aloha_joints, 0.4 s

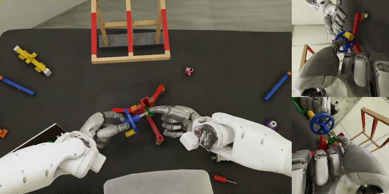R joints 78 -43 -18 98 25 -11 -6, 426 23 123, 10 99 7, -14 -5 99, 26, tips -49 -74 197, -46 -108 197, -28 -73 100, -8 -77 94, 10 -85 84. L joints 90 -66 -30 123 -14 -37 -15, 384 101 124, 16 -88 -45, 53 46 -71, 15, tips -45 82 191, -47 108 191, -28 77 99, -7 79 94, 11 85 83. Camera 170 35 1015, 32 1 -95, 2 -100 0
[1.575, -1.143, -0.520, 2.146, -0.242, -0.639, -0.265, 0.16, -0.045, 0.082, 0.191, -0.047, 0.108, 0.191, -0.028, 0.077, 0.099, -0.007, 0.079, 0.094, 0.011, 0.085, 0.083, 1.353, -0.754, -0.319, 1.708, 0.430, -0.188, -0.106, 0.28, -0.049, -0.074, 0.197, -0.046, -0.108, 0.197, -0.028, -0.073, 0.100, -0.008, -0.077, 0.094, 0.010, -0.085, 0.084]

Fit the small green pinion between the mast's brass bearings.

[1.572, -1.138, -0.518, 2.144, -0.242, -0.642, -0.260, 0.00, -0.045, 0.082, 0.191, -0.047, 0.107, 0.191, -0.028, 0.077, 0.099, -0.007, 0.079, 0.094, 0.011, 0.085, 0.083, 1.353, -0.753, -0.319, 1.709, 0.430, -0.187, -0.106, 0.26, -0.049, -0.073, 0.197, -0.046, -0.108, 0.197, -0.028, -0.073, 0.099, -0.008, -0.077, 0.094, 0.010, -0.085, 0.084]
